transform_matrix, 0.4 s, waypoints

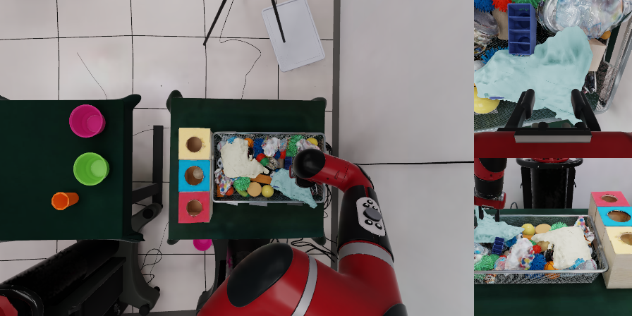R 556 -230 146, -22 -18 -96, -2 -98 19, 39. Camera 628 50 1036, 1 -2 -100, -2 -100 2
matrix: 0.974 -0.021 -0.224 0.556 -0.063 -0.982 -0.180 -0.230 -0.216 0.189 -0.958 0.146; gripper: 0.039

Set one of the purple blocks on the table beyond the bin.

matrix: 0.984 -0.005 -0.179 0.610 -0.042 -0.978 -0.202 -0.198 -0.174 0.207 -0.963 0.111; gripper: 0.040
